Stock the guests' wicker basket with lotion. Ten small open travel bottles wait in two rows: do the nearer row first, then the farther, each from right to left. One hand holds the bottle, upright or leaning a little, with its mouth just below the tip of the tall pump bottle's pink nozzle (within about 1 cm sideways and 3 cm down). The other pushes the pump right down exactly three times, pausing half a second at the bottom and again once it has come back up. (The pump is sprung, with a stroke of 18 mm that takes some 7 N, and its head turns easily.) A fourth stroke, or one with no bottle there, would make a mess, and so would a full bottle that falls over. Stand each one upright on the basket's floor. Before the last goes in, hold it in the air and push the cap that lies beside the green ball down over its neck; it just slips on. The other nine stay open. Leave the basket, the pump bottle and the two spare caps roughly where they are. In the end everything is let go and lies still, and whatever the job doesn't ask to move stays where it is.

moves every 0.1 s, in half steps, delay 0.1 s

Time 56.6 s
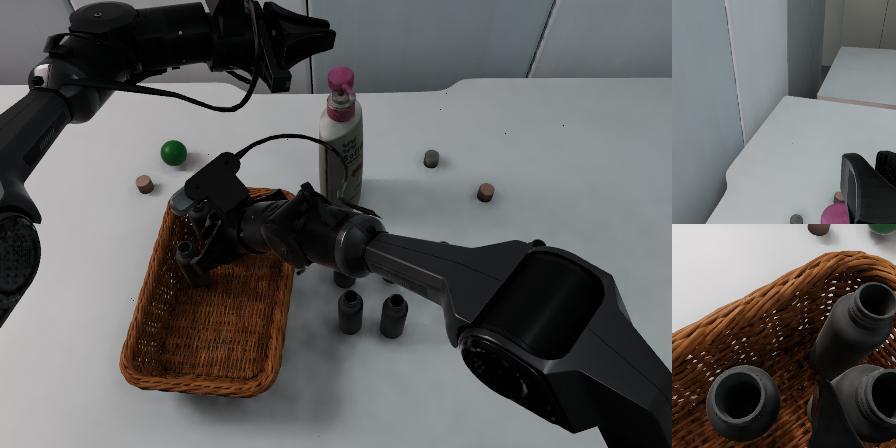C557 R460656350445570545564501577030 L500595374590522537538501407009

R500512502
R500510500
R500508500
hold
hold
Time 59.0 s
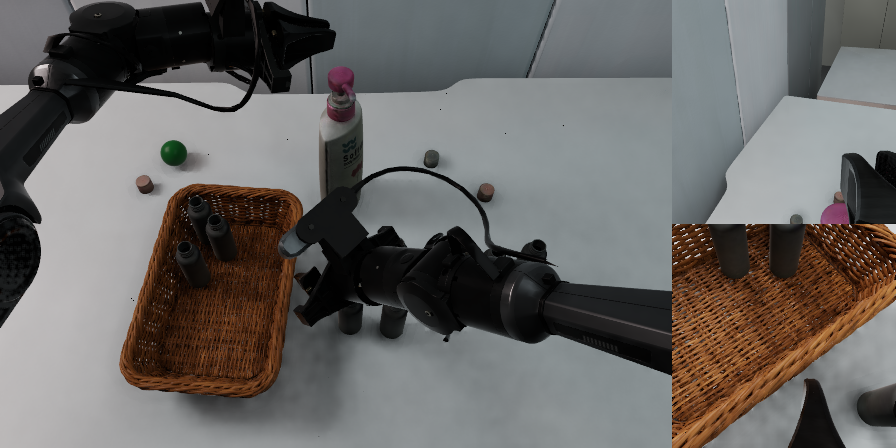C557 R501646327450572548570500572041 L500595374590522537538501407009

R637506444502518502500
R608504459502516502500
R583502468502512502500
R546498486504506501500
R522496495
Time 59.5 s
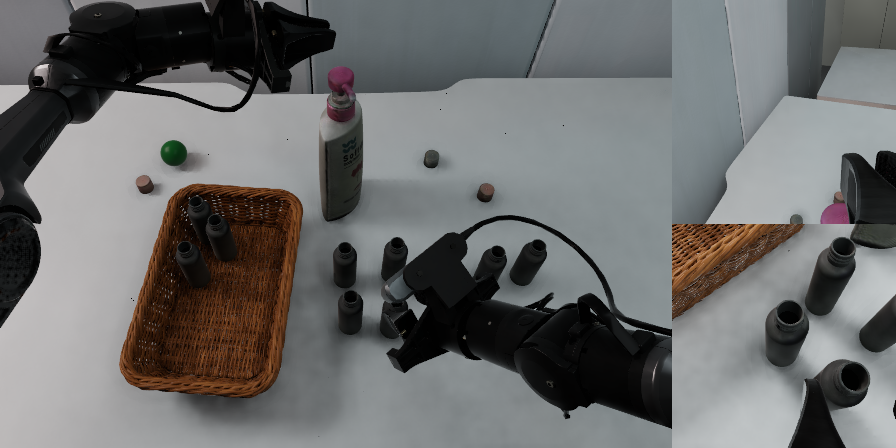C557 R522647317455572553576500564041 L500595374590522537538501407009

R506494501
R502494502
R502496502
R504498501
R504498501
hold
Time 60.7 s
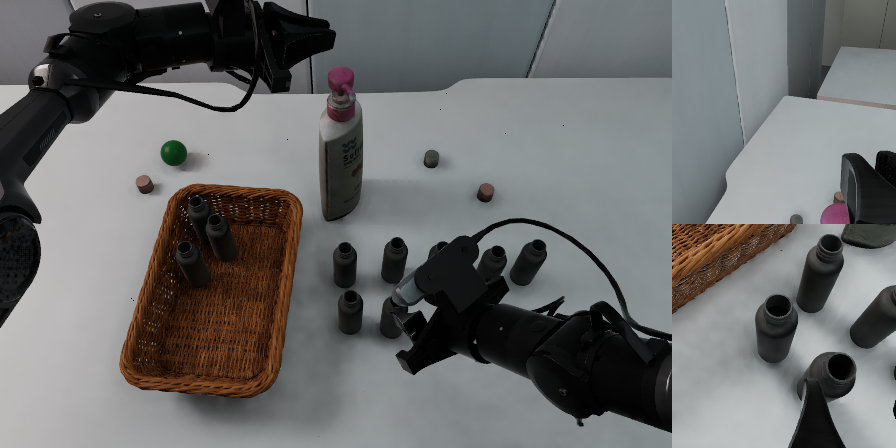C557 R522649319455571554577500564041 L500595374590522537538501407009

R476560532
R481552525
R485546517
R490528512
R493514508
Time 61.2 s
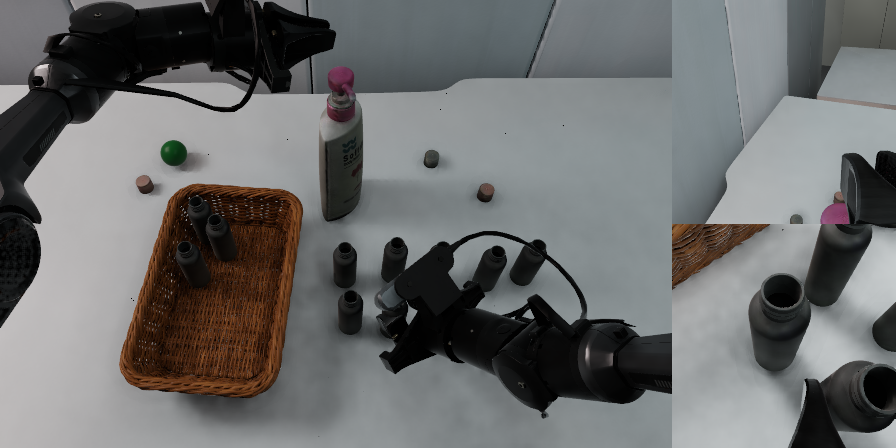C557 R519660322455571554577500564041 L500595374590522537538501407009

R497506505
R498506502
R498506502
R498506502
R498504502
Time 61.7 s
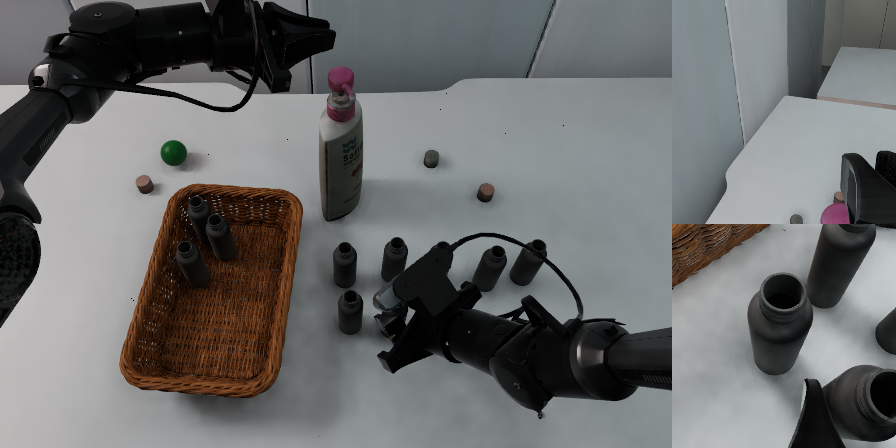C557 R519661322455571554577500564041 L500595374590522537538501407009

hold
hold
hold
hold
hold
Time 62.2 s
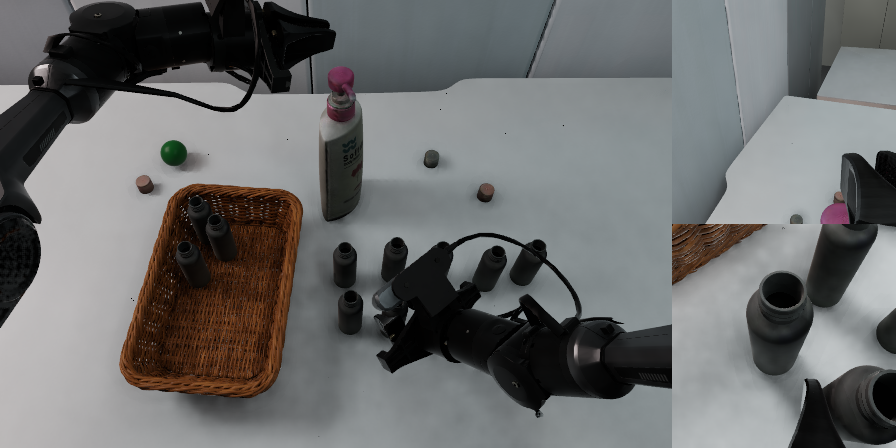C557 R519661323455571554577500564041 L500595374590522537538501407009

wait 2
R500500500500500500482
R500500500500500500482
R500500500500500500491
R500500500500500500492
R500500500500500500493
hold
R500474500496504501490
R500446500494506501490
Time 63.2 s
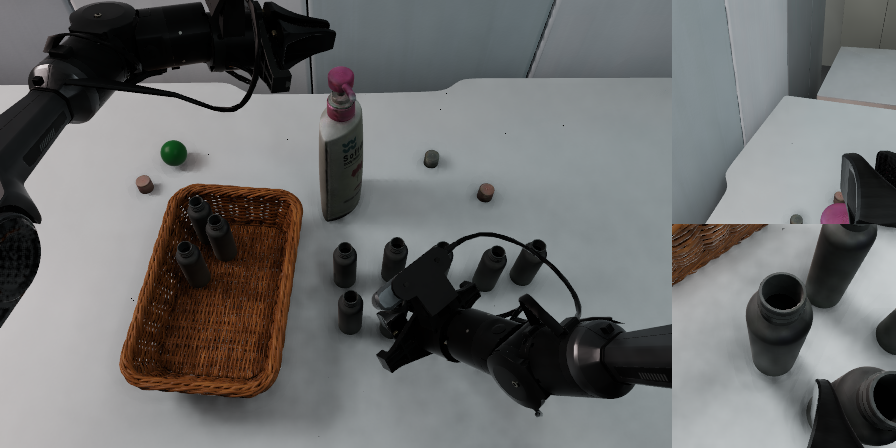C557 R519660323455571554577500564030 L500595374590522537538501407009

R495408517491512504490
R491386533487516507490
R484388552485510505490
R483400565485502505490
R477416585484484503490
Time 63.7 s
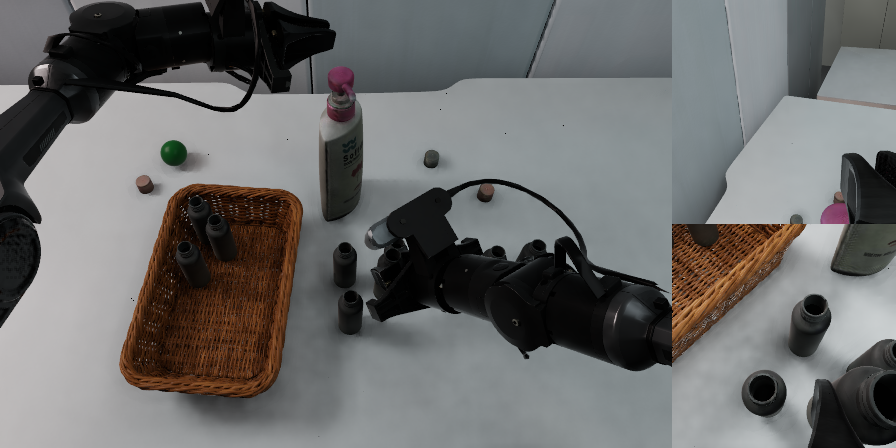C557 R516640332456573553581507558030 L500595374590522537538501407009

R469426596482468504490
R465454604482462502490 L514526507497502505500
R462474602484460501490 L527554513496506511500
R469484584486470501490 L526566515496506511500
R476484569490478500490 L523572512496504511500
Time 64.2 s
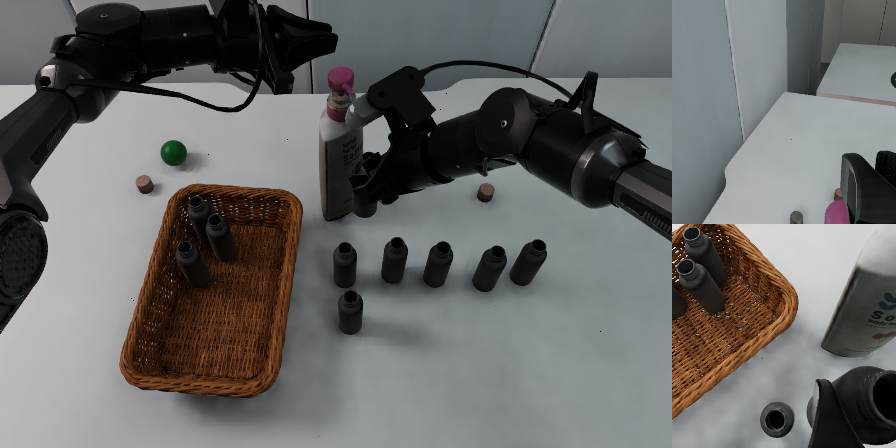C557 R508629356445576535567515572030 L501600375590525535536500407009

R482480549494488499490 L514548507499502506500
R487478537496494499490 L509526506
R498486519 L505514503
R504494507 L505512503
R508500498 L505512503
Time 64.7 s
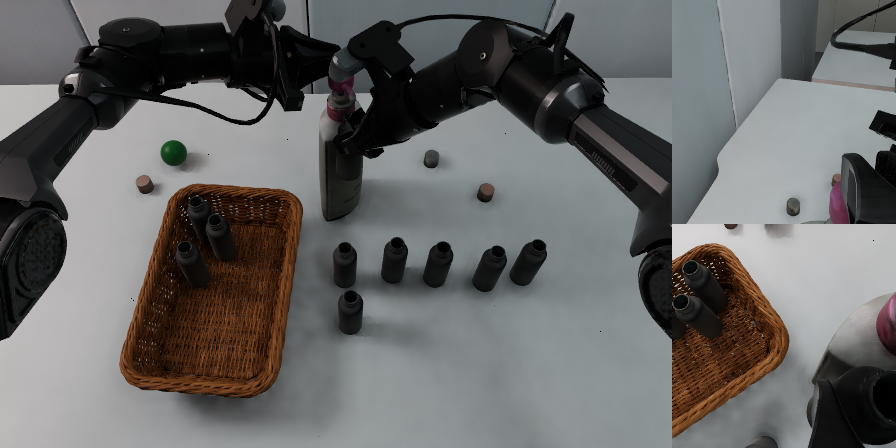C557 R504626364443576531563517576030 L503605375590526533535500406009

R508502498 L505512503
R508500498 L505510503
R508500498 L502506502
R506500499
hold
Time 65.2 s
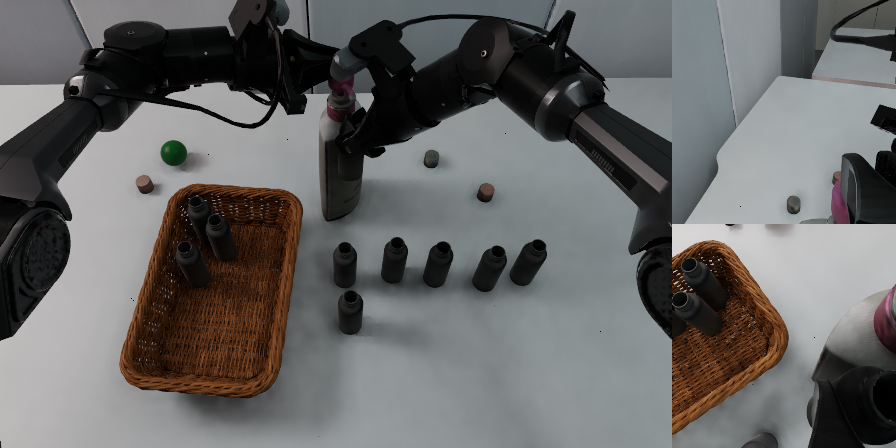C557 R505626364443577530563517576030 L503606376590527533535500406009

hold
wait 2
L498534500495500505500
L496568501489498508500
L494594501488498509500
L494606501486498511500
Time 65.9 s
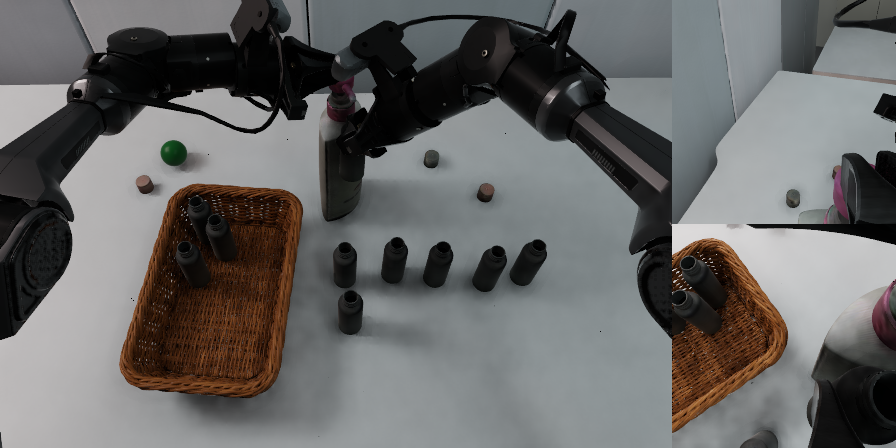C557 R505626364444577530563517575030 L503609376590527534535499406009

L492624502482498514500
L490640500479498519500
L490638500479498519500
L490630500479498517500
L490624500481498516500
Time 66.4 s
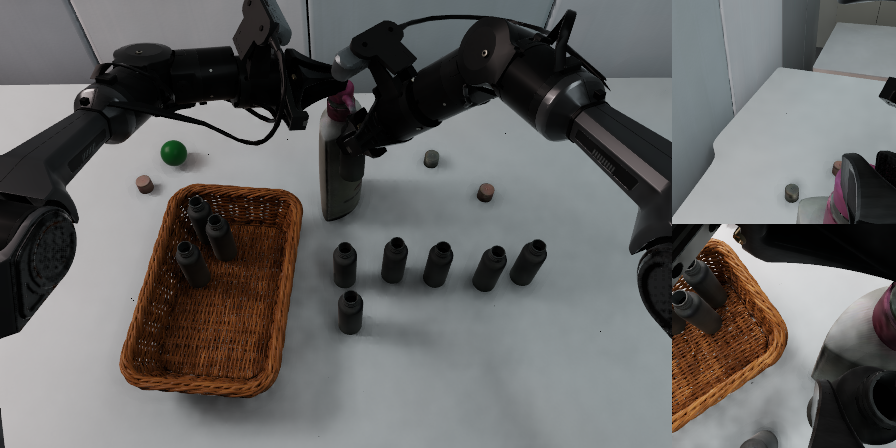C557 R505626364444577530563517575030 L503613376590528534536498407009

L490620500481498518500
L490622500481498518500
L490622500481498518500
L489622498482498520500
L489622498482498520500
L494572499489500515500
L496522499496500509500
L498482498501502506500
L502440498508502500500
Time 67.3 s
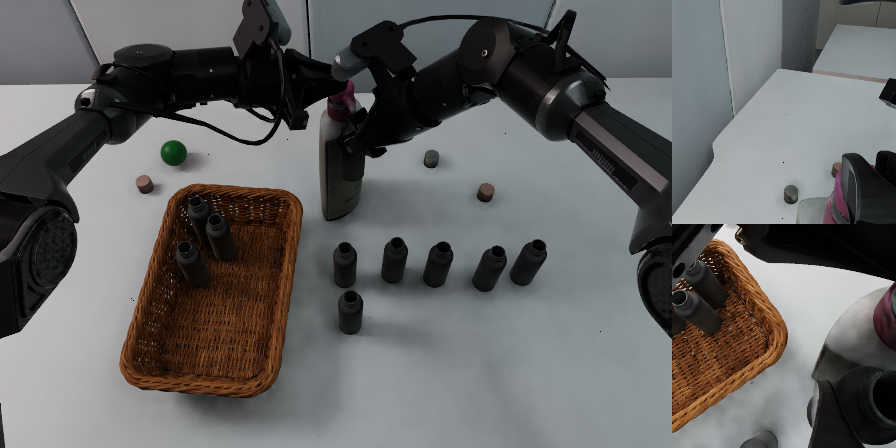C557 R505626364444577530563517575030 L503612376590528533535498406009

L502450498506502501500
L500478498
hold
L500494500
L500494500
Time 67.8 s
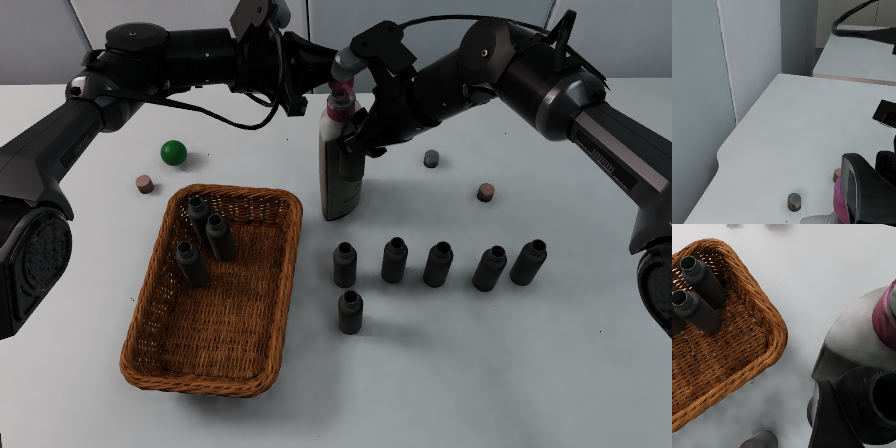C557 R505626364444577530563517575030 L503607376590528533535501406009

L500494500
L498528500495498503500
L496564501491498506500
L494592499488498509500
L494608501486498509500
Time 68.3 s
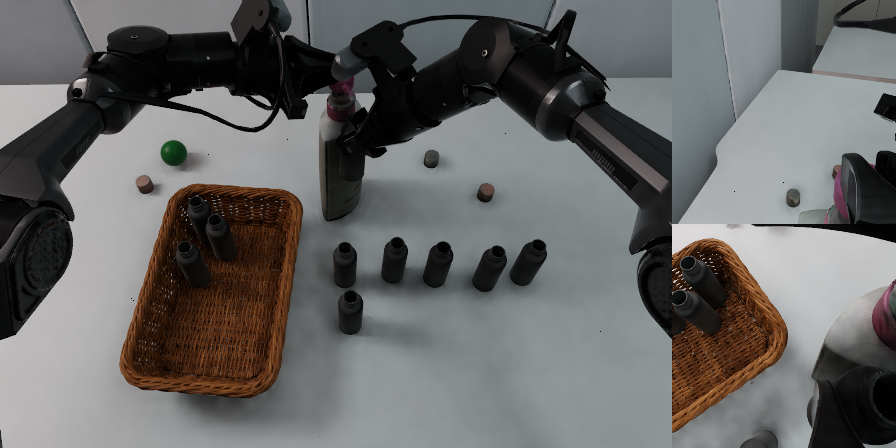C557 R505626364444577530563517575030 L503609376590528533535499406009

L492626500482498514500
L490644500479498517500
L490642500479498519500
L490634500479498517500
L489626498481498516500
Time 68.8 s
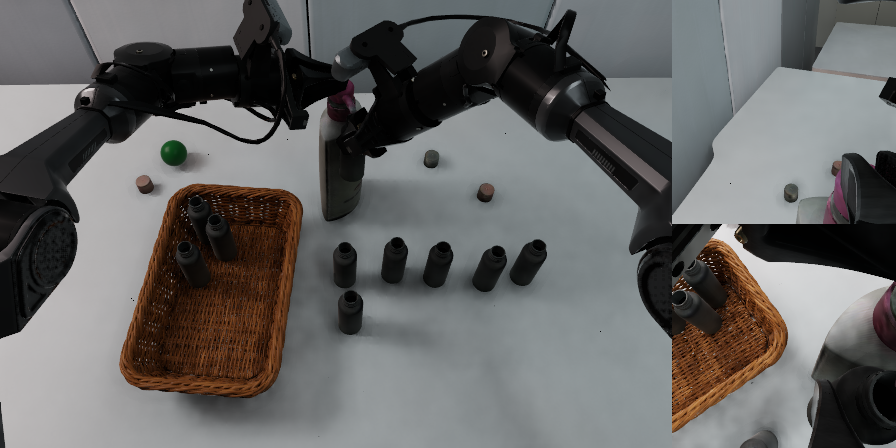C557 R505626364444577530563517575030 L503613376590528533535497406009

L489624498481498518500
L489624498483498518500
L489622498483498518500
L489622498483498518500
L489622498481498518500
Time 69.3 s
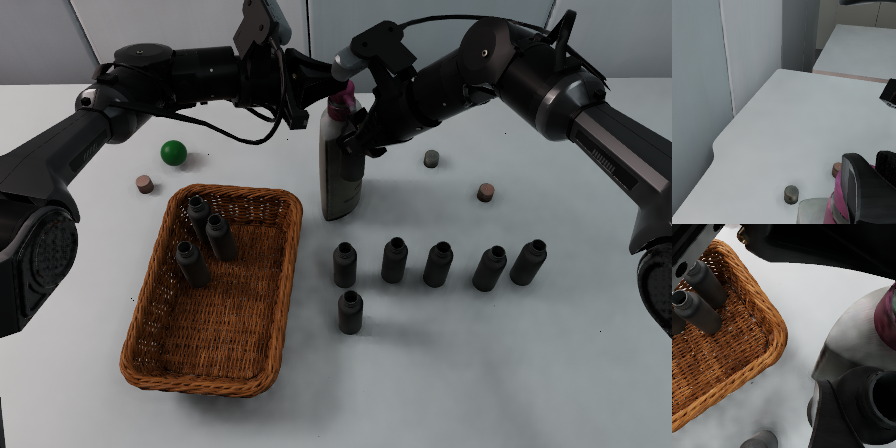C557 R505626364444577530563517575030 L503613376590527533535497407009

L491574498489500515500
L496524499496500509500
L497484496501500504500
L500440498508502500500
L500452498506502501500
L500482498
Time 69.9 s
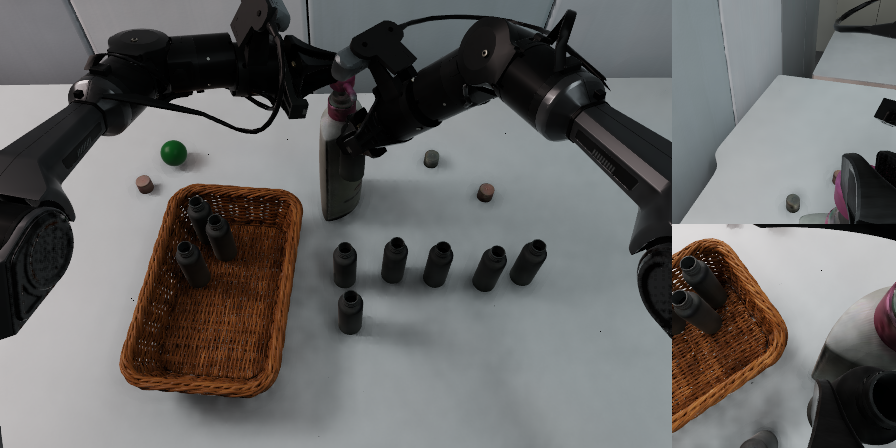C557 R505626364444577530563517575030 L503606376590526534535500406009

hold
hold
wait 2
L498530500496498503500
L494564501491498506500
L494592499488498509500
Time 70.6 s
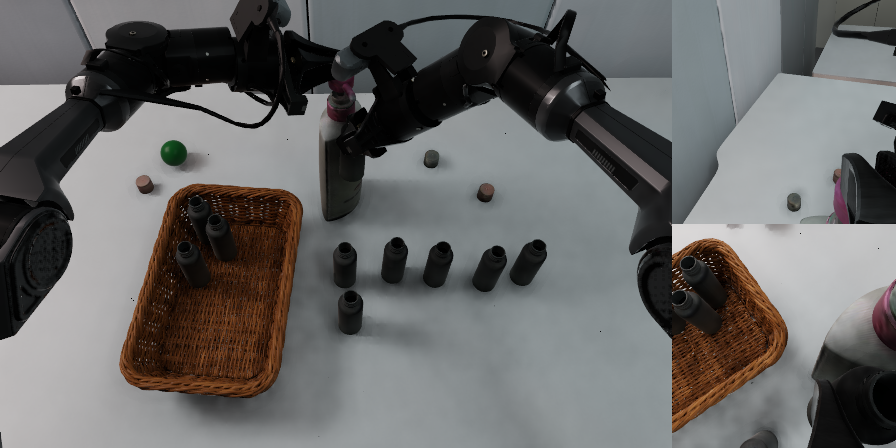C557 R505626364444577530563517575030 L503609376590529533535500406009

L494608501486498509500
L492628502482498514500
L490646500479498517500
L490644500479498519500
L490636500479498517500
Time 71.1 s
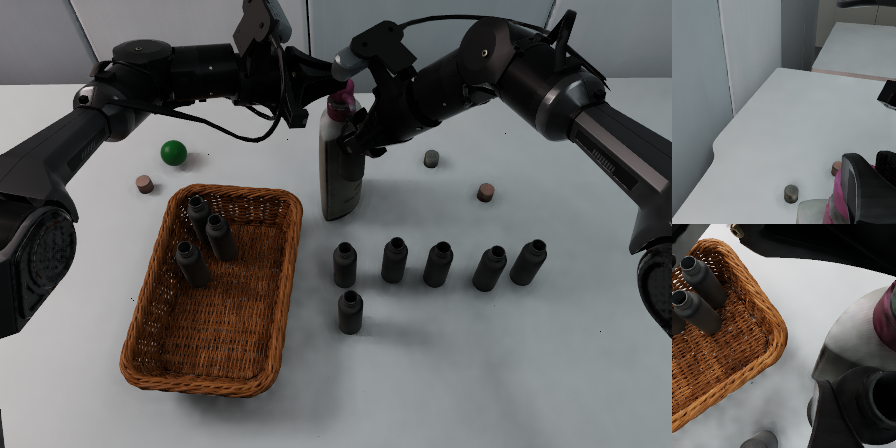C557 R505626364444577530563517575030 L503613376590528533535498406009

L490628500481498516500
L489626498481498516500
L489626498481498518500
L487624499481498518500
L487624499481498518500
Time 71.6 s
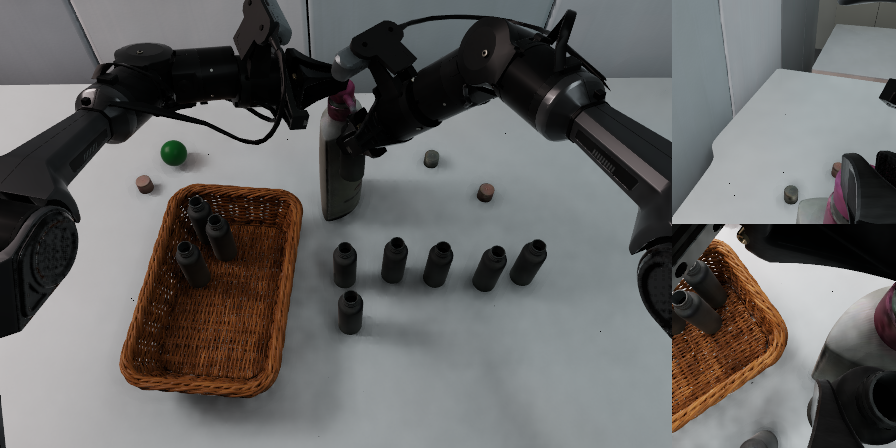C557 R505626364444577530563517575030 L503613376590527533535497406009

L489624498481498518500
L491574498489498515500
L496524499496500509500
L498482498501500504500
L502440498508502500500
L500454498506500501500
L500486498
hold
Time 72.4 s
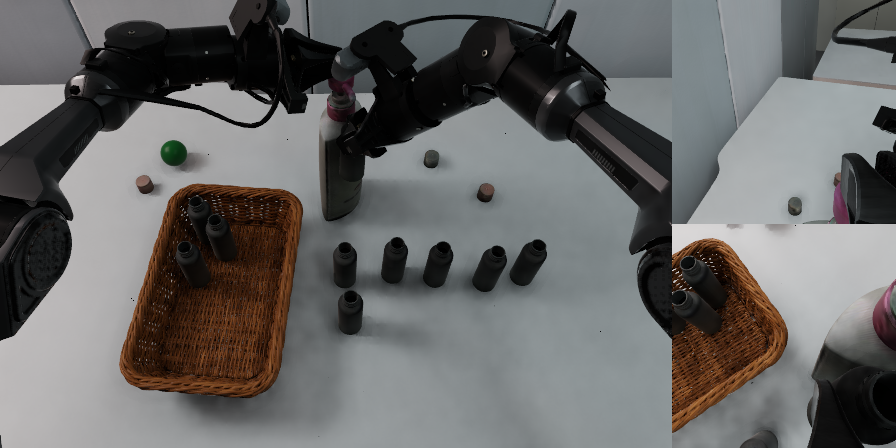C557 R505626364444577530563517575030 L503607376590527534535501406009

hold
hold
hold
R506504478 L486460491503498493500
R512506459 L470422484504494489500
R489516431504504499490 L461396480505492485500
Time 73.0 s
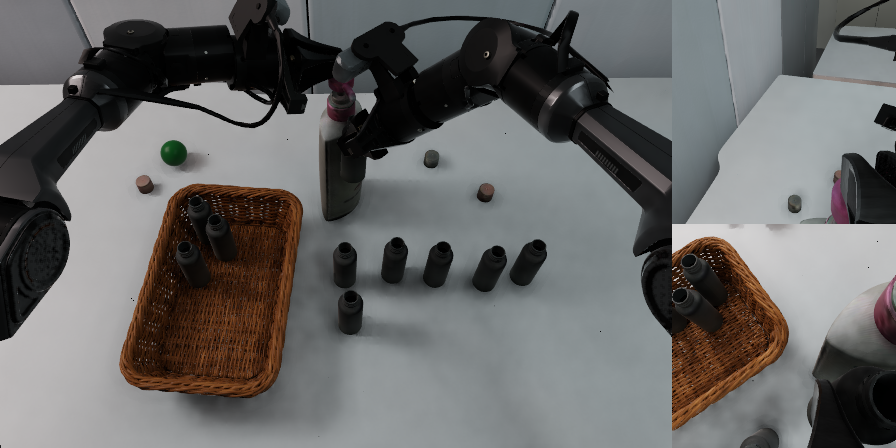C557 R506626362444577530564517575030 L503603374590527534535501406009

R459524413508506500490 L455384483506490480500
R412530412514506499490 L460408486505490483500
R383536420518506498490 L467432489501494487500
R369534470522506497490 L480464492500498492500
R368534516522506499490 L487484497499498494500
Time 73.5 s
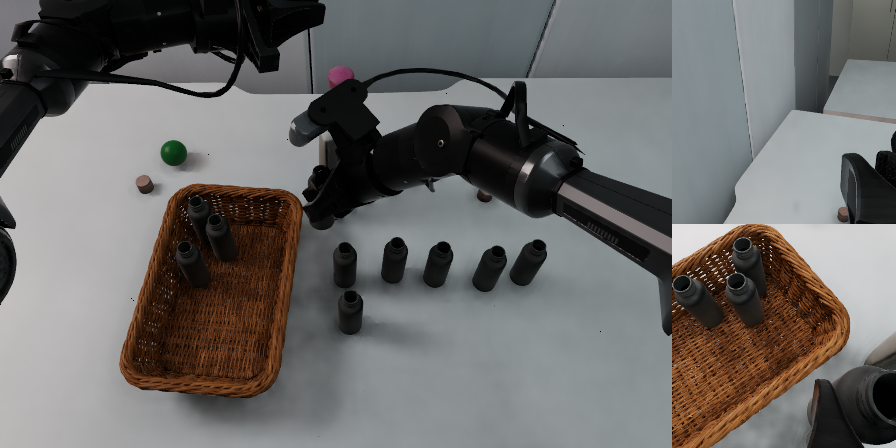C557 R490631346446575539566509575030 L497585372590517541541502409009

R388548552520508498490 L491492498
R411560570516512499490 L494496499
R446580552510508500490 L494496499
R467596529506504501490 L494496499
R484590510 L494496501
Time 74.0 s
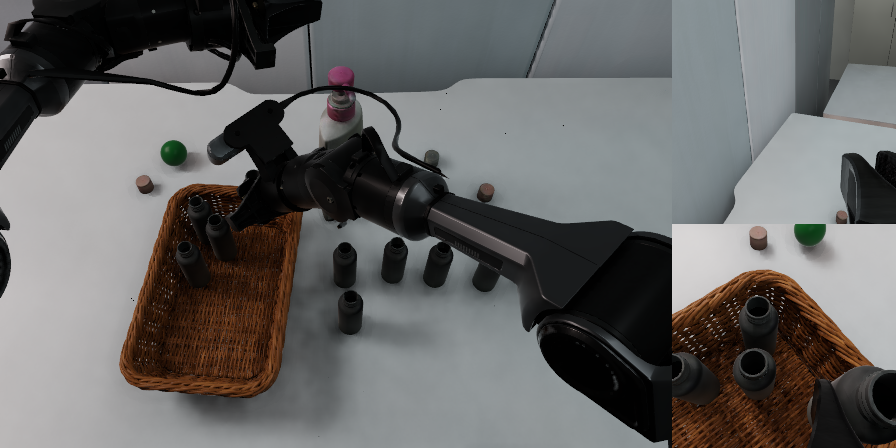C557 R473644356450571549570500571030 L496585372590516541542500409009

R490580502 L496496501
R496570499
R497562496
R497544496
R499530494
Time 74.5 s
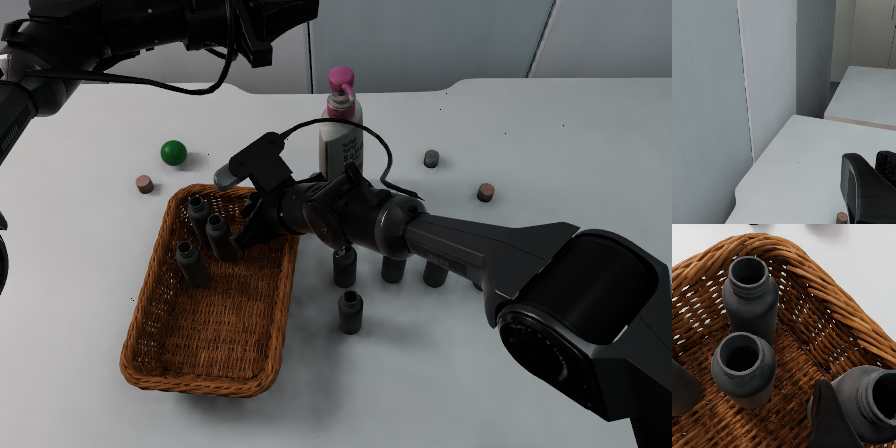C557 R473656357449570550570500571030 L496584372590516541542500409009

R499518494
R499514494
R499514494
R499516494
R499514494
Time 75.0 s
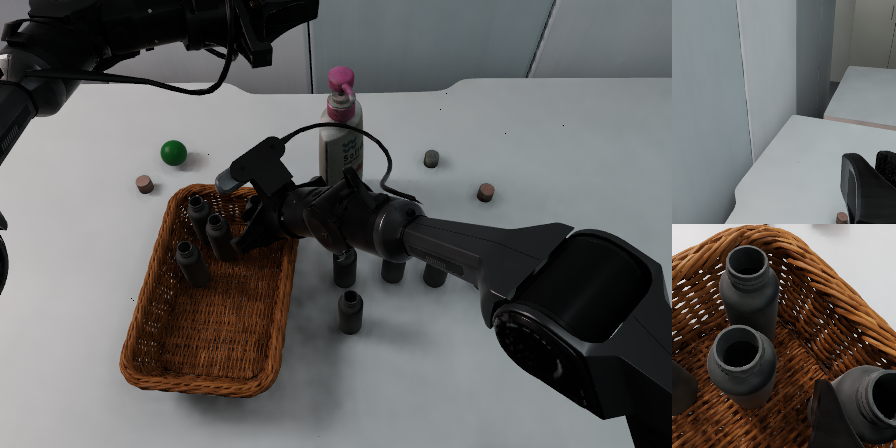C557 R473656357449570550571500571030 L496584372590516541542500409009

R499510496
R497506496
hold
hold
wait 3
R500500500500500500514
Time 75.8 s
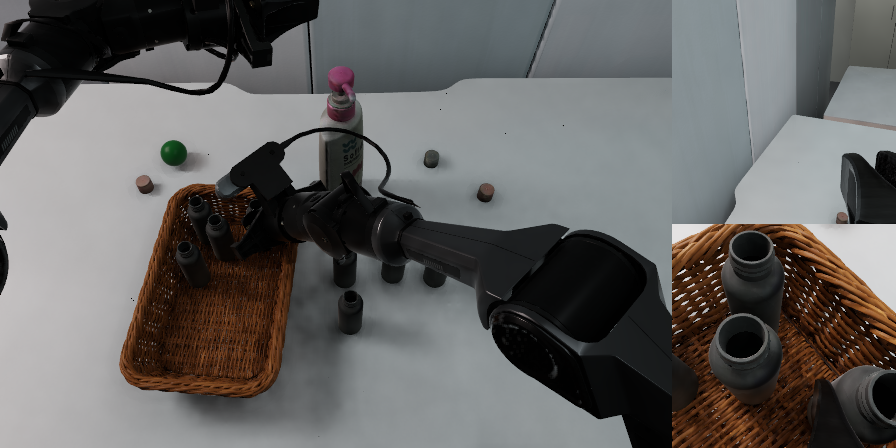C557 R473658357449570550570500571030 L496584372590516541542500409009

R500500500500500500511
R500500500500500500506
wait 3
R505474495
R511448492
R531426471
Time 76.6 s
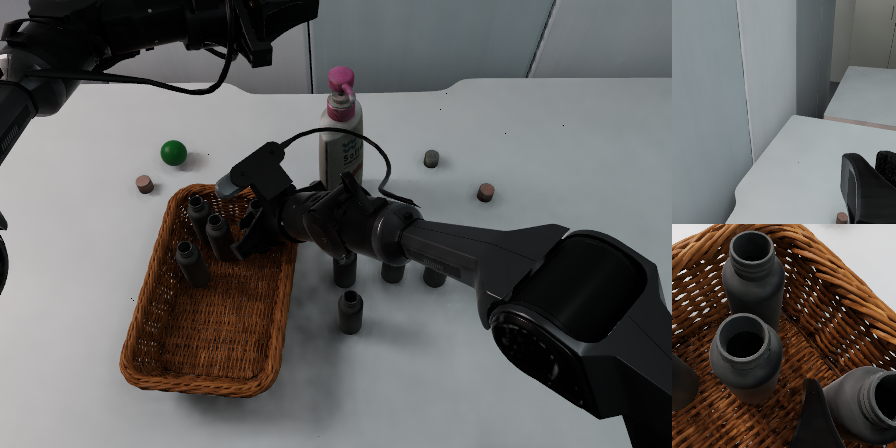C557 R473656356450571550570500571041 L496584372590516541542501409009

R551412452
R580434422
R600458401498500498500
R610488391
R610504391
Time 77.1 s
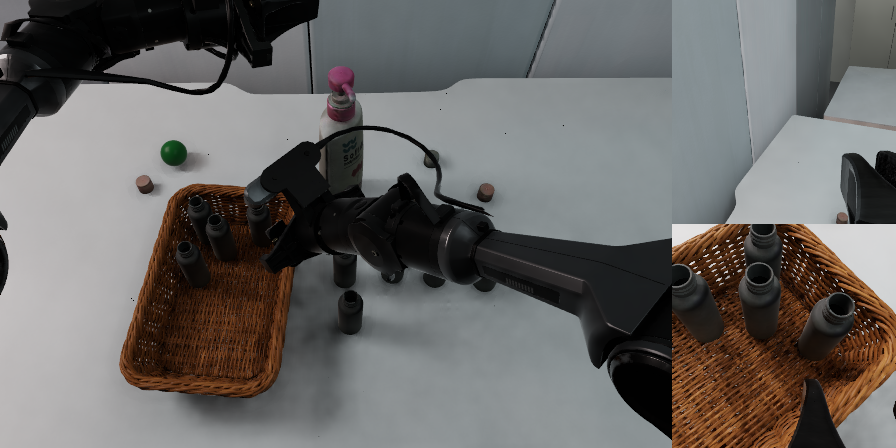C557 R489645340450572549570500571041 L496584372590516541542501409009

R603508398
R597508406
R575502429
R554500448
R529496473
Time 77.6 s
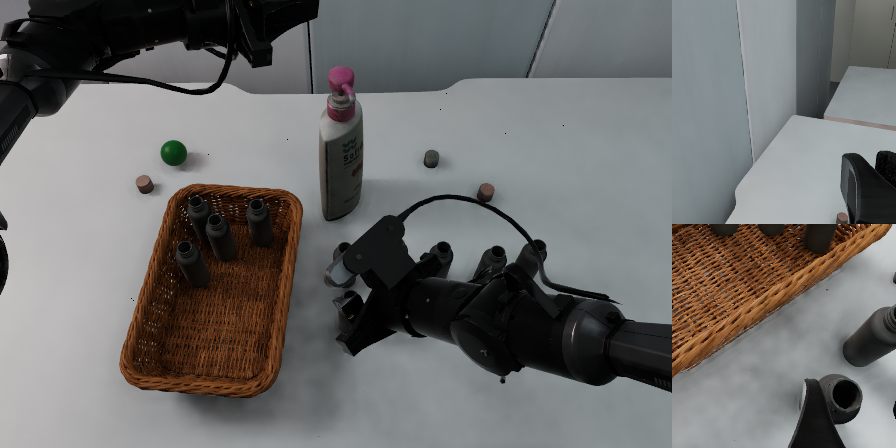C557 R508647320450572549570500572041 L496584372590516541542501409009

R512494489
R504492499
R502492502
R502494502
R502494502
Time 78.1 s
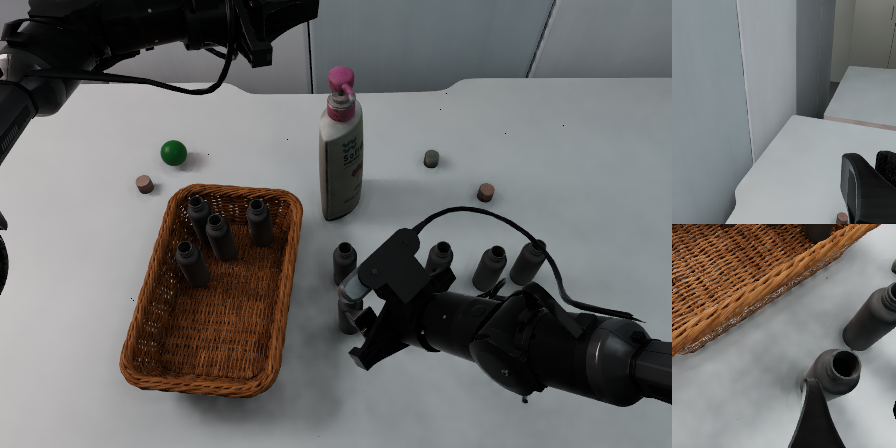C557 R509647319449571549570500572041 L496584372590516541542501409009

R502496502
hold
hold
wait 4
R488520513
R477542525
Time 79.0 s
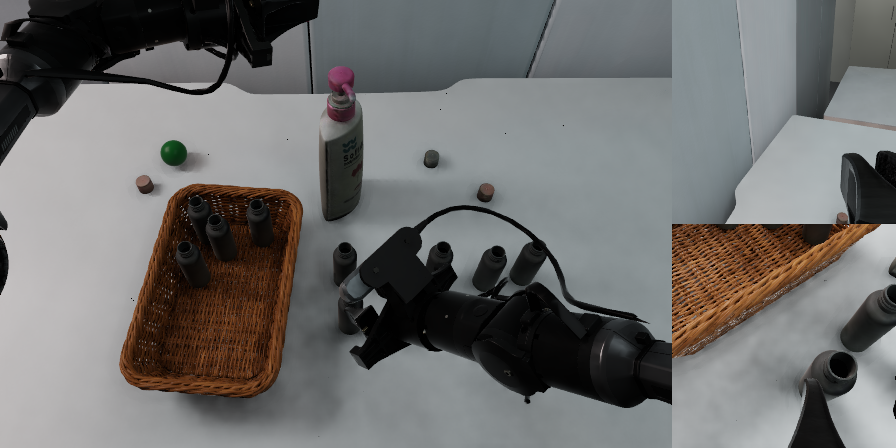C557 R509647319449570550570500571041 L496584372590516541542501409009

R473558528
R473562528
R480554523
R485548515
R490530512
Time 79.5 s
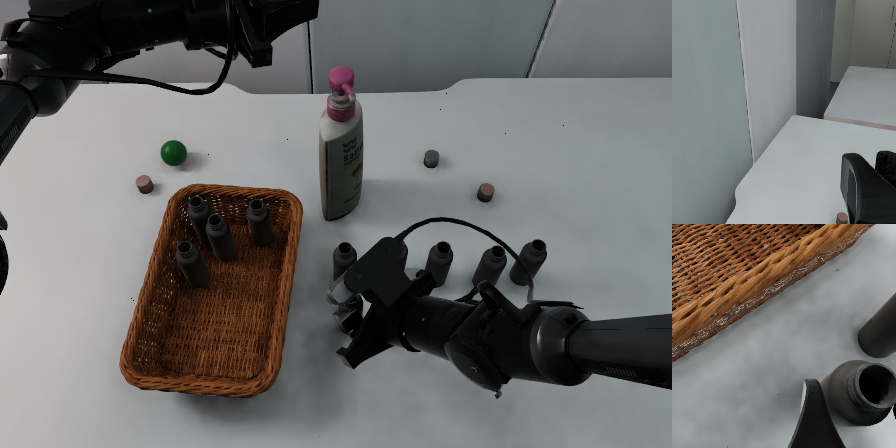C557 R505659323449571549570501572041 L496584372590516541542501409009

R494514509
R495506507
R497504505
R497504505
R497504505
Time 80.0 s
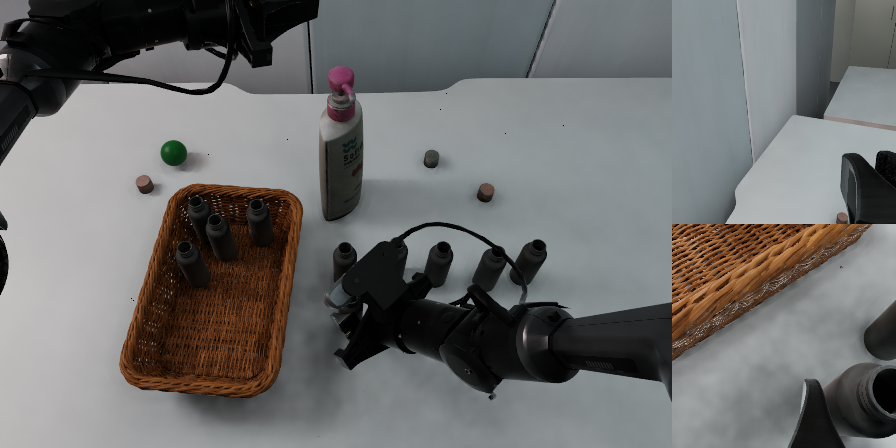C557 R505660323449571549570501572041 L496584372590516541542501409009

R499504504
R498502502
hold
hold
hold
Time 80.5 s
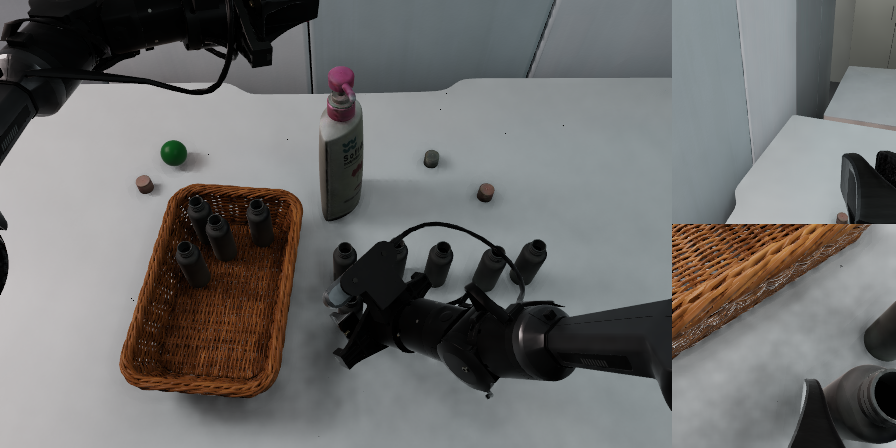C557 R504661324449571549570500571041 L496584372590516541542501409009

hold
hold
R500500500500500498482
R500500500500500498482
R500500498500500498491
R501502496498500498492
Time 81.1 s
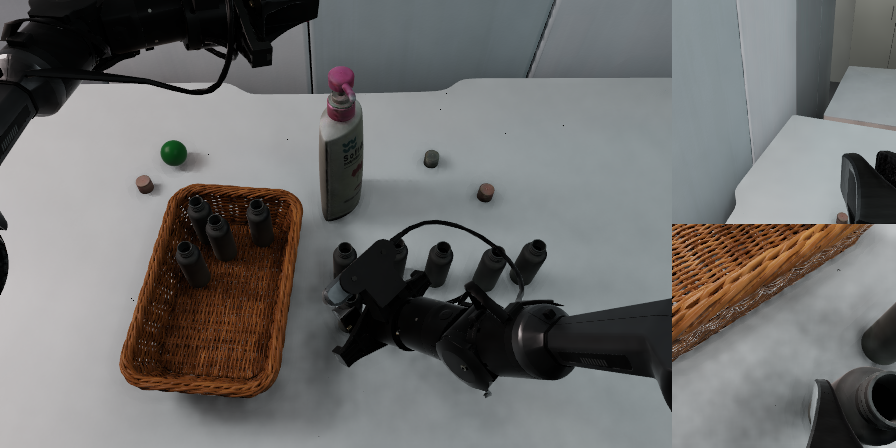C557 R504661324449570550570500571031 L496584372590516541542501409009

R501502496498500498493
hold
R502472498496502501490
R502444500494504501490
R514408516491514504490
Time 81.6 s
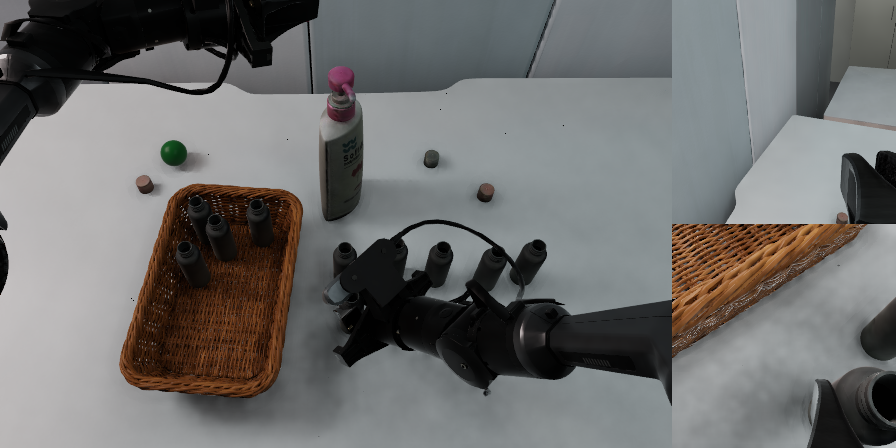C557 R505658324451572548571501571030 L496584372590516541542501409009

R523382532489522506490
R542384553487522507490 L509522504499504504500
R552396565487518505490 L518544508497506507500
R544408585485498505490 L532572514494508511500
R531414600483482506490 L539596518491510516500
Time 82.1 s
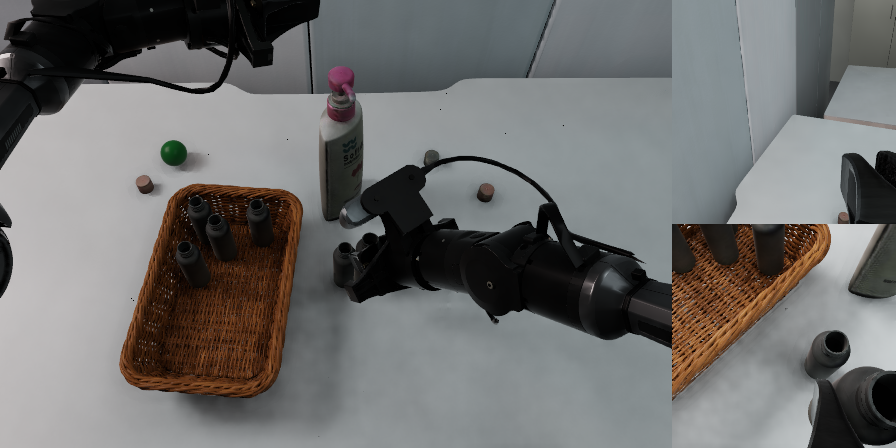C557 R512637336454575548579509561030 L496587374590517540541501409009

R500436608487468505490 L542600516494510518500
R476466607487462505490 L540596514493508516500
R466486591488470502490 L526578509496506511500
R464490573492478500490 L516562507498504509500
R471490555494488499490 L509540504501502506500
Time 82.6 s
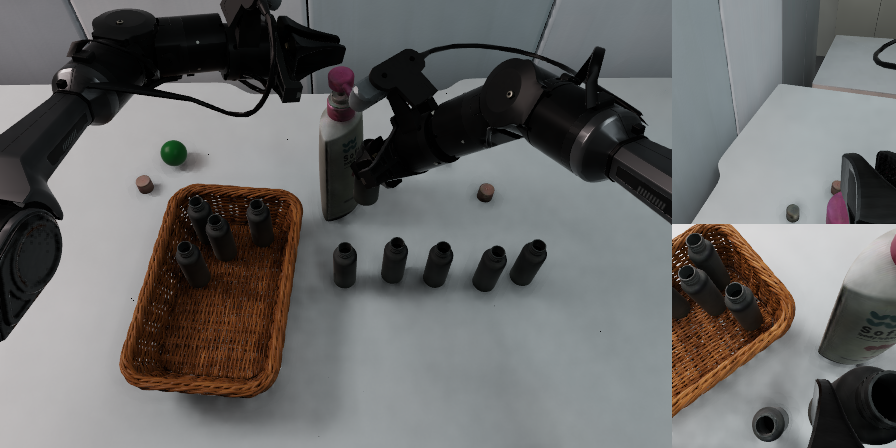C557 R508627359443576532565517574030 L503603376591526534535500406009

R479488543496494499490 L507526503
R491494524 L506520501
R501500512 L506518501
R505502503 L506518501
R505502503 L506516499
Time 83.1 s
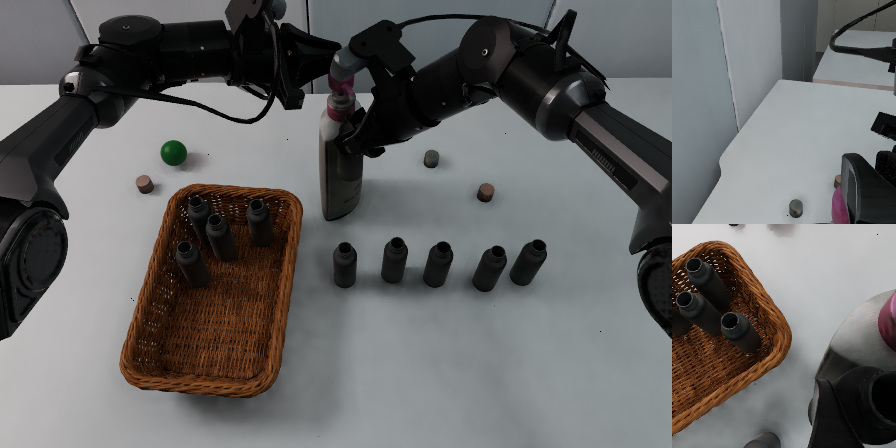C557 R504626364443576529562518576030 L503605376591526533534501406009

R505500503 L502514500
R505500503 L500508500
R504500501 L500504500
hold
hold
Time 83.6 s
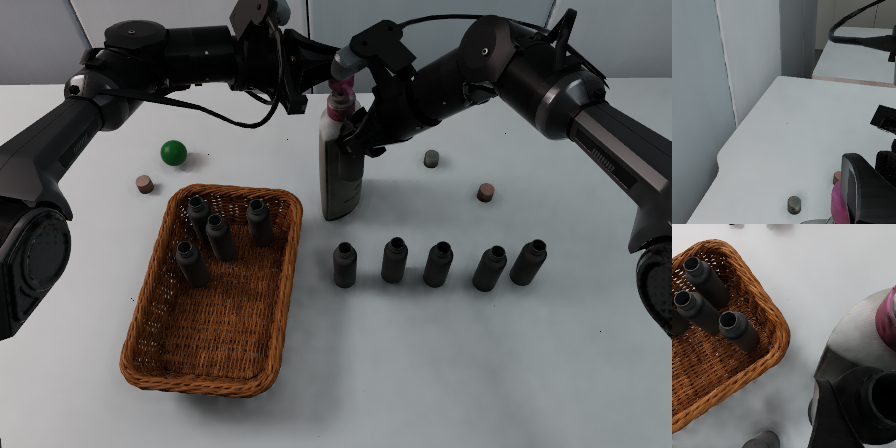C557 R505626364443577529563518576030 L503606376590527533534501406009

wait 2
L498534500495500503500
L496568501489498506500
L494592501488498509500
L493604504486498511500
L490624502483498516500
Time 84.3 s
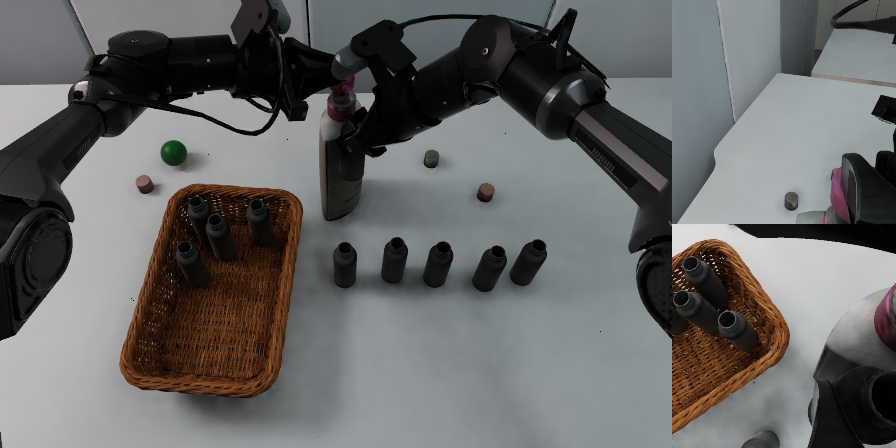C557 R505626364443577529563518576030 L503609375590527533535499406009

L490640502479498517500
L490636502479498517500
L490628502481498516500
L490624502481498518500
L490622500481498518500
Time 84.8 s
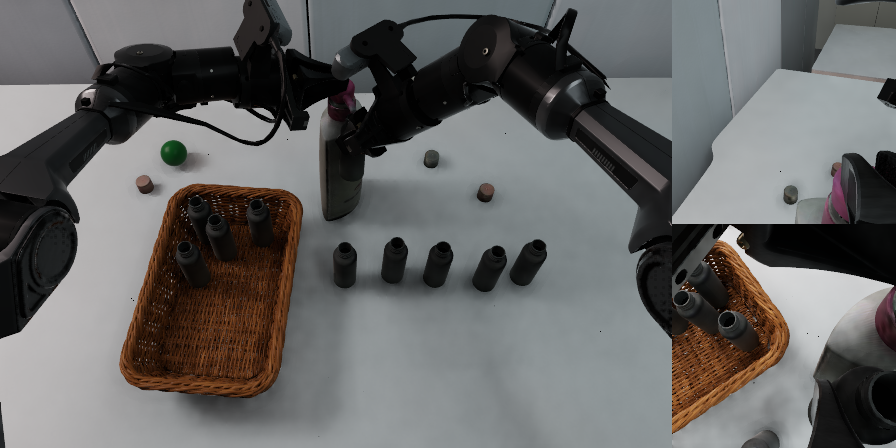C557 R505626364443577529563518576030 L503613376590527533535497406009

L490622500481498518500
L490622500481498518500
L488622501481498518500
L488622501481498518500
L492572500489498515500
L496522499496500509500
L498480500501500504500
L500440500506502501500
L500448500506502501500
L500474498
